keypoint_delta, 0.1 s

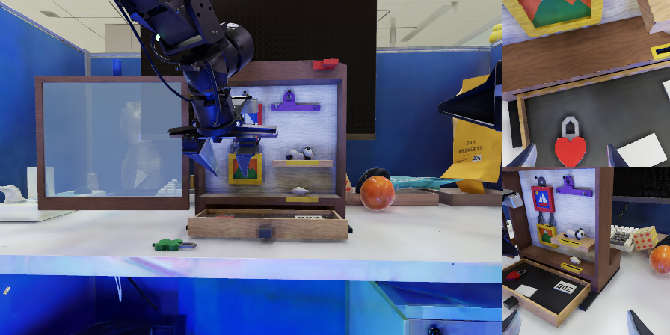R 243 -51 364, -47 1 88, 88 0 47, 67. L -34 23 527, 16 79 60, 96 2 -28, 44. Camera 124, 0 3 100, 100 0 0

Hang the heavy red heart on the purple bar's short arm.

R500500500496500498504500502 L491502504487524461495527457
